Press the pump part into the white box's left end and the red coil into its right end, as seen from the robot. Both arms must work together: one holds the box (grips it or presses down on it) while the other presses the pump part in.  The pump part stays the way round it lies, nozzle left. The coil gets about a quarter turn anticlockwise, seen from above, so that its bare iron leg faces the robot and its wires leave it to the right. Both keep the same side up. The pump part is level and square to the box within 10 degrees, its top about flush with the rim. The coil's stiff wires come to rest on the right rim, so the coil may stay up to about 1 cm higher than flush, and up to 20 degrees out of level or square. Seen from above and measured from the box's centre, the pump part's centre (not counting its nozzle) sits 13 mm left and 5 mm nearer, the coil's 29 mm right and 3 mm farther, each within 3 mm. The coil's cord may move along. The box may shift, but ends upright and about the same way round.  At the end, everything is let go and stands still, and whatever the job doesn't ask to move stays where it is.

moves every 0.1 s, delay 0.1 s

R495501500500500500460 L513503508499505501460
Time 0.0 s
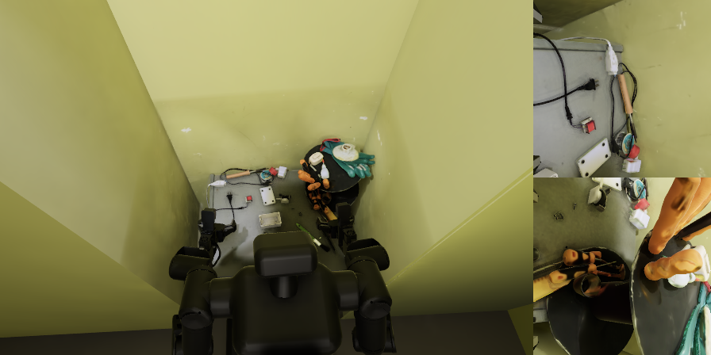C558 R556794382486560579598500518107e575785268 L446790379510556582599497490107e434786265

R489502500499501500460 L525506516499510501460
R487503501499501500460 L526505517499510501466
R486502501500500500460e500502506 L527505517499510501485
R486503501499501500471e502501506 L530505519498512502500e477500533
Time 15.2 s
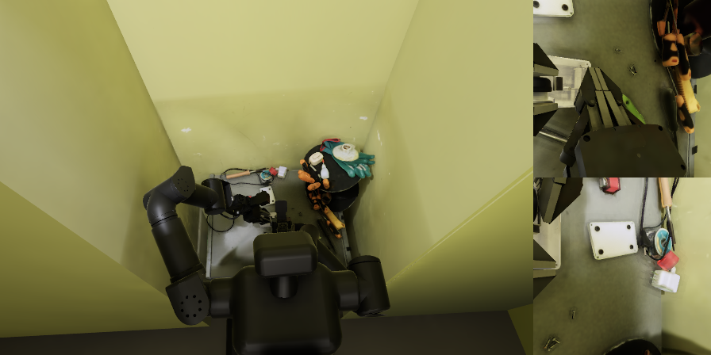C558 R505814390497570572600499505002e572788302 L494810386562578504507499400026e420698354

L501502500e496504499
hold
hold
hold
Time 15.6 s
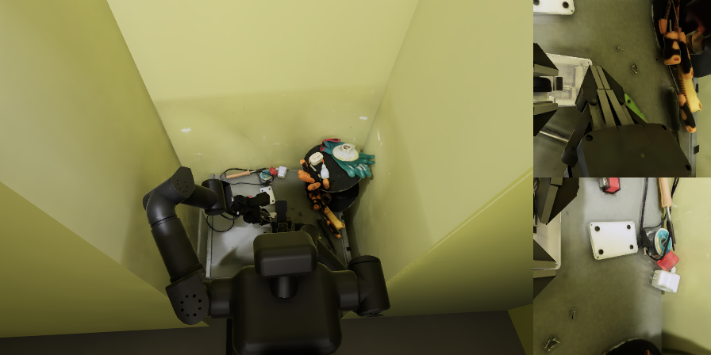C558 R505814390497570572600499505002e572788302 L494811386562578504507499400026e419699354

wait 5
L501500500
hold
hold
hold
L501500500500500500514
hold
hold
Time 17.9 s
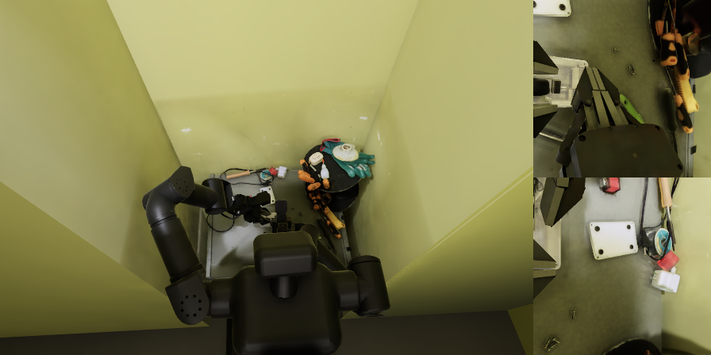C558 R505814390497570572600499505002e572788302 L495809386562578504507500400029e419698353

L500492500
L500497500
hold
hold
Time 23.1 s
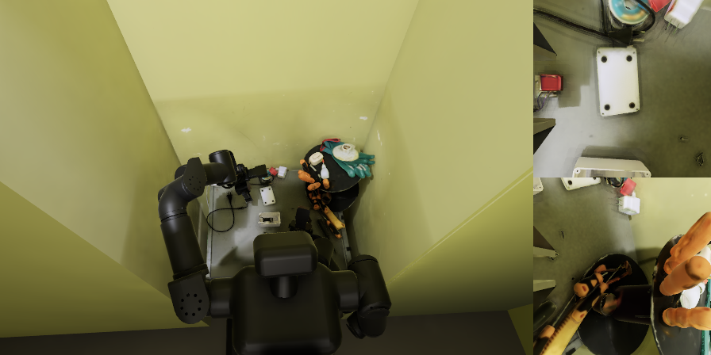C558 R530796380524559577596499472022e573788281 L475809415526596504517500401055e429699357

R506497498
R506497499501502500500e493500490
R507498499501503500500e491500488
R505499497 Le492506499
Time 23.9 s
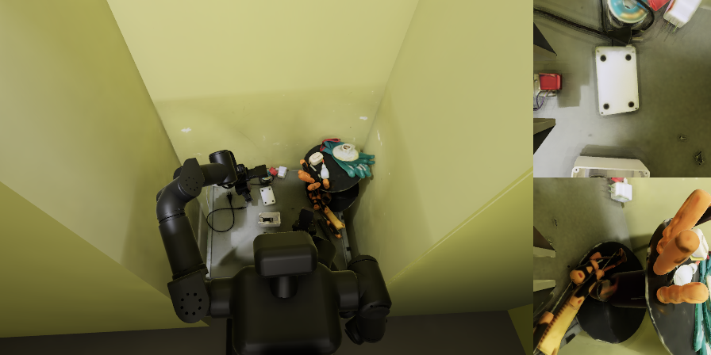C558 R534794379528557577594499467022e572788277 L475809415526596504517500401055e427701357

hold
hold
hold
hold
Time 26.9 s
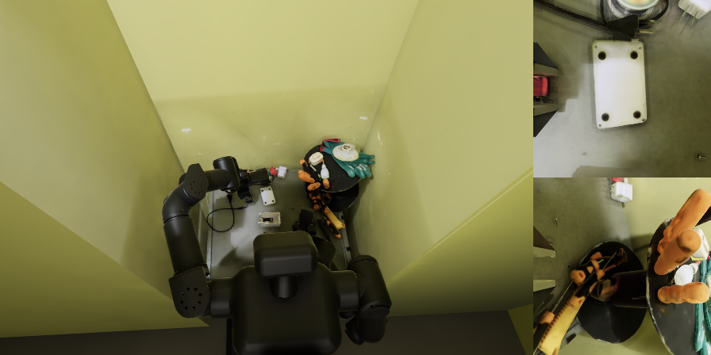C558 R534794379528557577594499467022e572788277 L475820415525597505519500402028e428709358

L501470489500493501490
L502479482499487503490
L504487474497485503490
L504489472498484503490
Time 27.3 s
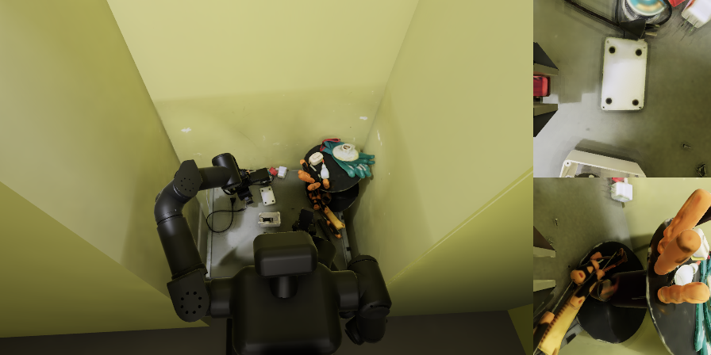C558 R534794379528557577594499467022e572788277 L475812409521597507532499405028e425702357

L503491471498483504490
L504491471497483504490
L504491472497483503490
L503491472498483503490
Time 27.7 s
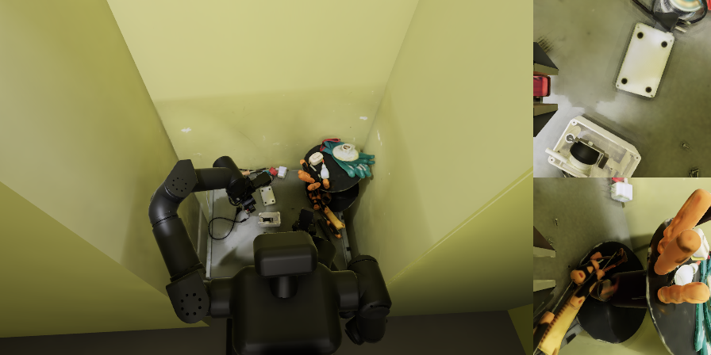C558 R534794379528557577594499467022e572788277 L476808396513599508559498420028e422699355

L505492473498483503490
L508493474498484503490
L511494478498483503490
L513495480498483502490
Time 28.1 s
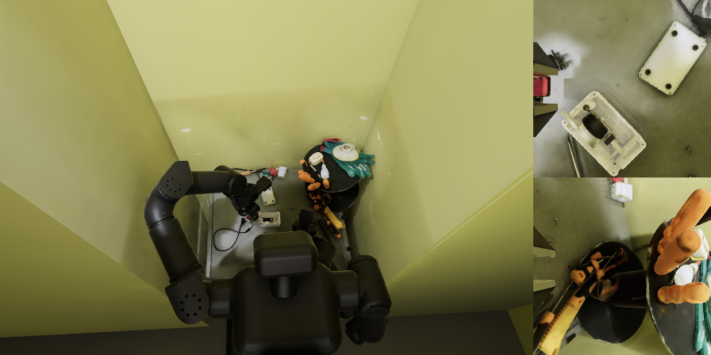C558 R534794379528557577594499467022e572788277 L478805385506600507579499438028e420698354

L518497484499483502490
L522499486499483501490
L526500489500483500490
L529500492500483500490
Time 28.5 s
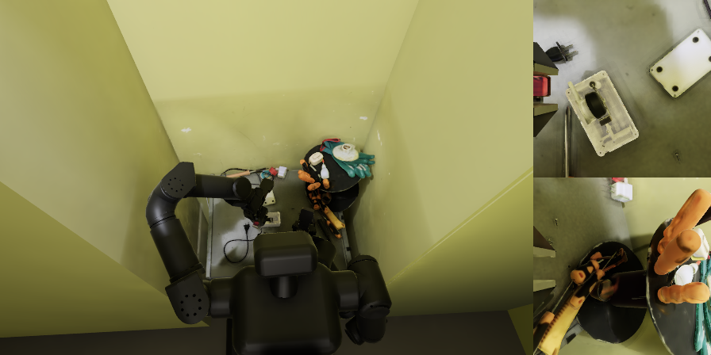C558 R534794379528557577594499467022e572788277 L485805380503600507591500459028e422698354

L528501497501483499490
L526501502503484498490
L521501508504484497490e499522504
L519501512505484496490e496527503
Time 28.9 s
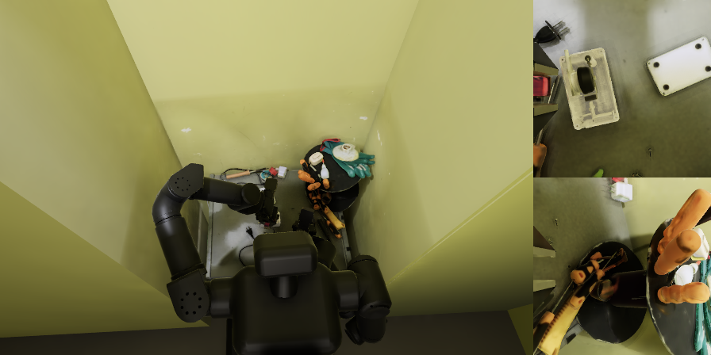C558 R534794379528557577594499467022e572788277 L495805380503599511599499485028e425701356

L515503515505486495490
L511502515505490496490
L507501514504491497490
L505500507502496498490e495518499
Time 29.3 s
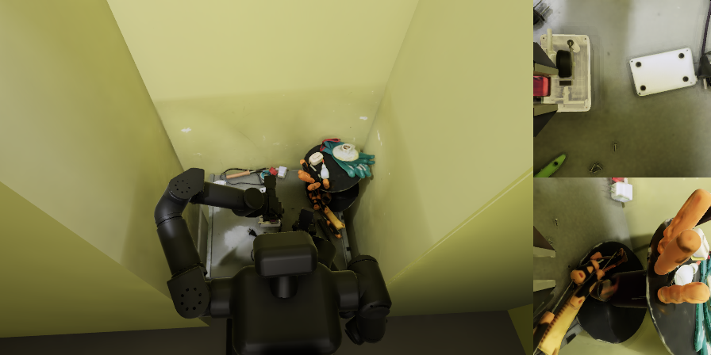C558 R534794379528557577594499467022e572788277 L500805387506598519600493504028e424709357

L503500506502499499490e493518498
L502501508502498498490
L501500509503498498490
L500500508502499498490
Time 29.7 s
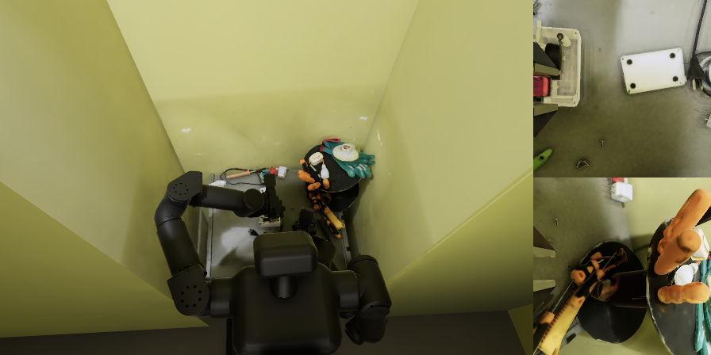C558 R534794379528557577594499467022e572788277 L501806390508597523599491507028e423714357

L500501507502499499490
L500501508e497510499
L501501507502499499490e497511499
L501500505
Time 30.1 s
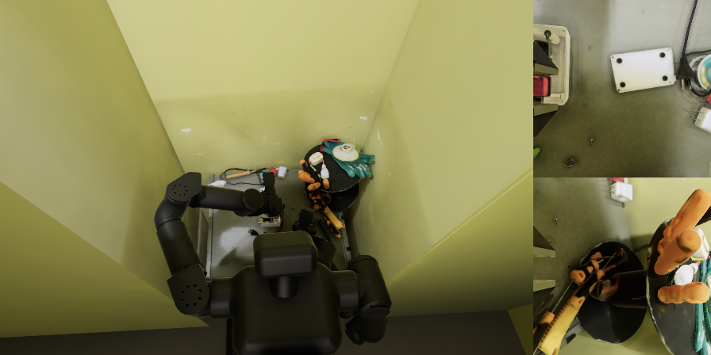C558 R534794379528557577594499467022e572788277 L501806393508596526599489508028e422716357

L501499502
hold
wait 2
L501502501
L501505500
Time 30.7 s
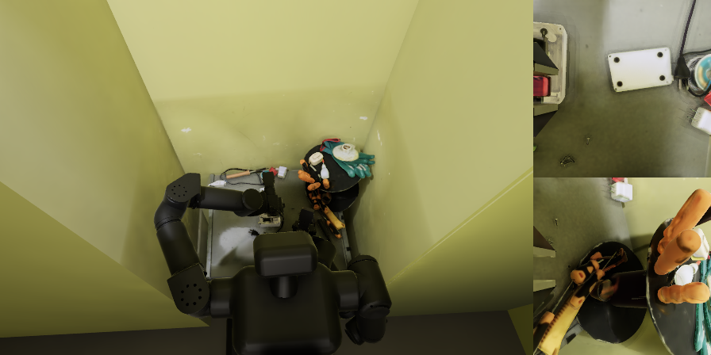C558 R534794379528557577594499467022e572788277 L502806393509596526599488509028e422717357

L501507500
L501508499
L501508499
L501507499
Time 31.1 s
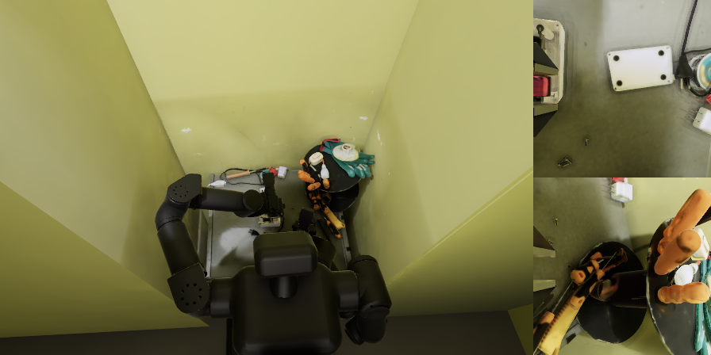C558 R534794379528557577594499467022e572788277 L502809394509596526599488509028e423719357

L500507499
L500508499
L500508499
L500506499
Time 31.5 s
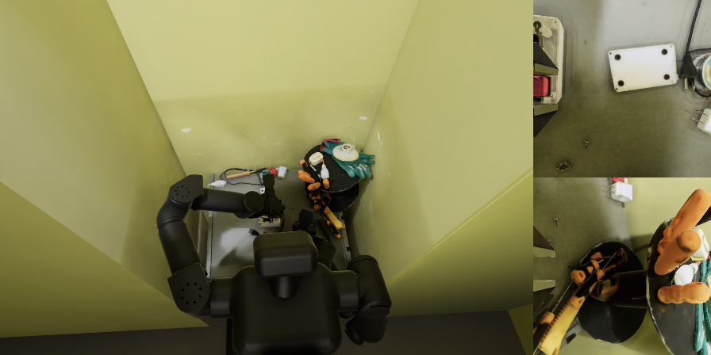C558 R534794379528557577594499467022e572788277 L502811394509596526599488509028e423720357

L500505500
L500505500
L500504499
L500504499
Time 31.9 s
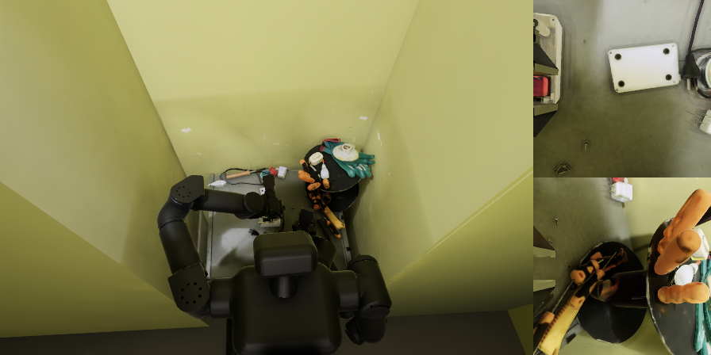C558 R534794379528557577594499467022e572788277 L502813394509596526599488509028e424721357

L501504499
L500504499
L500503499
L500502499
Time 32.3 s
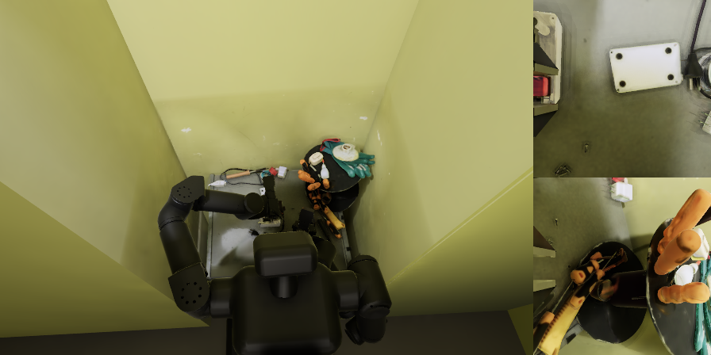C558 R534794379528557577594499467022e572788277 L502813394509596526599488509028e424721357

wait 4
L500501500500501501514
L500501500500501501506
hold
hold
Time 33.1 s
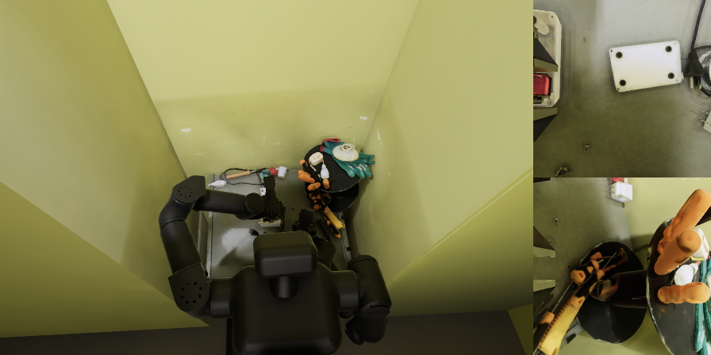C558 R534794379528557577594499467022e572788277 L502814394509596527599489508034e424721357

hold
hold
L499493498
L498485496
L501470496500499499540
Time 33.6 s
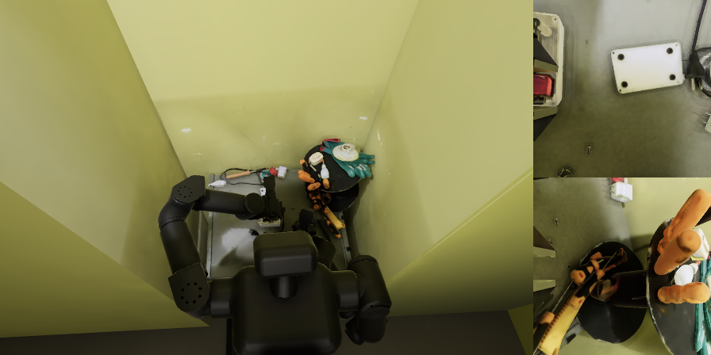C558 R534794379528557577594499467022e572788277 L502813392508596526599490508033e424720357

L503458498501499499540
L504470501502500498534
L503488503501500498516
L501497501500500499506
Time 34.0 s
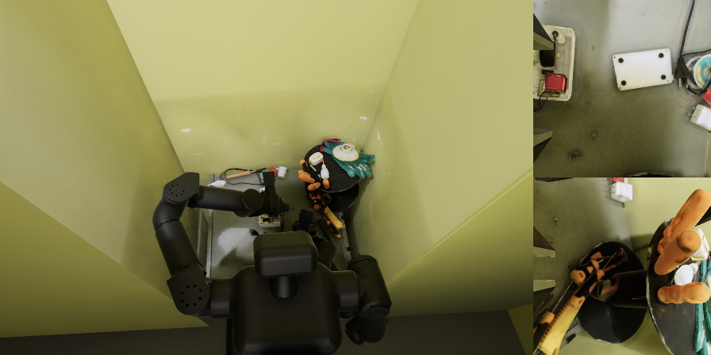C558 R534794379528557577594499467022e572788277 L502802391508596526599489508078e421715356

L502497502
L502497502
L502497502
L501498502
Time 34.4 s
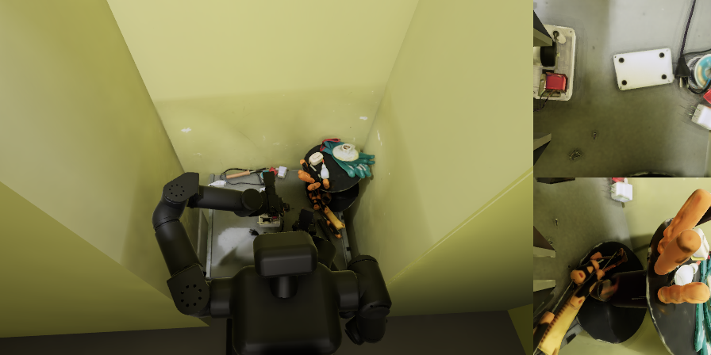C558 R534794379528557577594499467022e572788277 L502802391509596526599489508079e421715356

hold
hold
hold
hold
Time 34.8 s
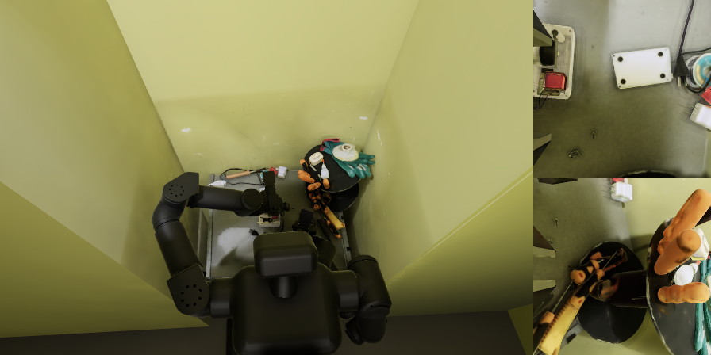C558 R534794379528557577594499467022e572788277 L502802391509596526599488508079e421715356

hold
hold
hold
hold
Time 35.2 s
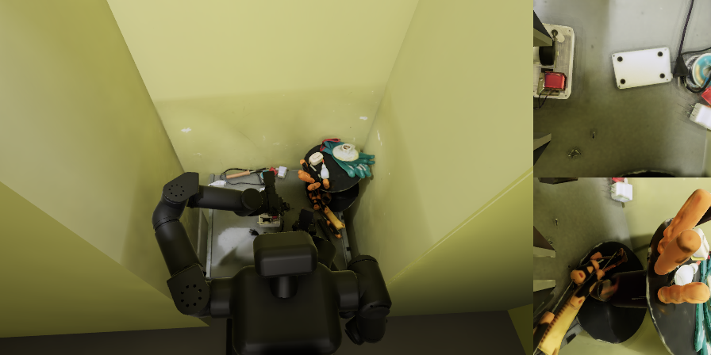C558 R534794379528557577594499467022e572788277 L502802391509596526599488508079e421715356

hold
hold
hold
hold
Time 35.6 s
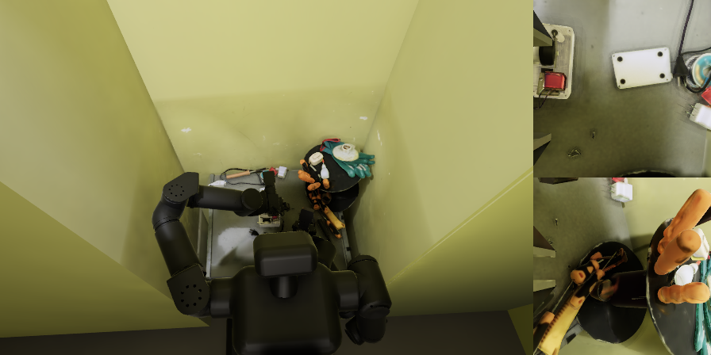C558 R534794379528557577594499467022e572788277 L502802392509596526599488508079e421715356

done
